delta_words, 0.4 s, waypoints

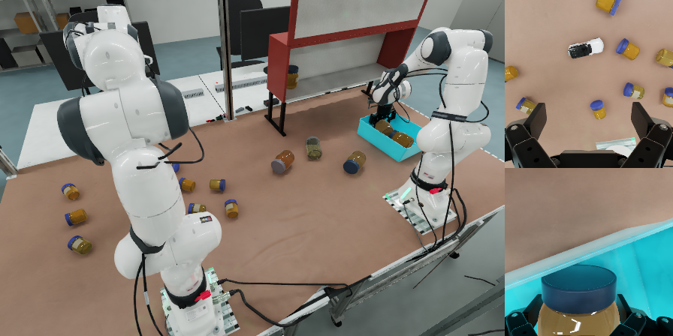R 779 912 1326, 16 99 0, 97 -16 17, 87. L -420 532 840, -4 100 -7, 98 6 20, 88. Camera 950, 0 69 73, 100 -1 0

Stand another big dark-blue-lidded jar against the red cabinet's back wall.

R left 4 up 35 near 5 tipleft 1 close 40
